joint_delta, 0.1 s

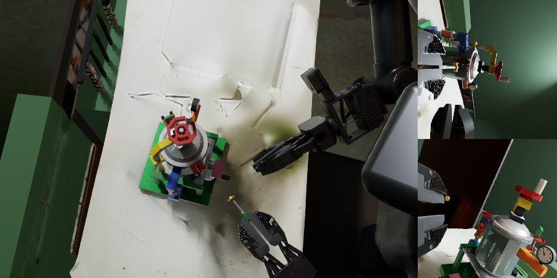R joints 127 -119 -39 -139 -77 -67 -13, 256 -42 206, 73 67 -15, 20 -41 -89, 18. L joints 138 114 58 -122 16 -46 55, 249 74 194, 80 -60 -2, -59 -79 16, 5. Camera 304 198 1105, 8 -29 -96, -97 -26 0

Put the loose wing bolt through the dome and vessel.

R503503503498505499499501 L436398473427567561381495
